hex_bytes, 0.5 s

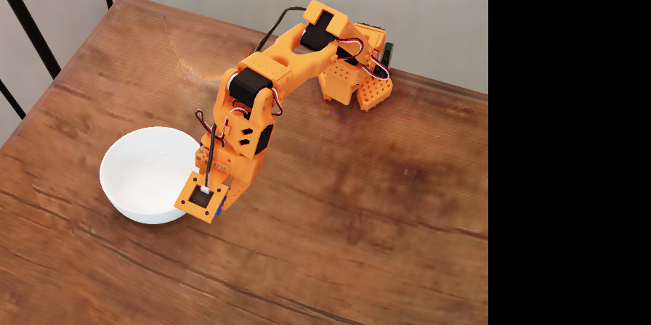R -38 634 405, -21 94 -25, 89 8 -45, 18. Camera 719, 0 81 58, 100 0 0

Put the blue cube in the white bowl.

8FA50B8598E28218A2FFF
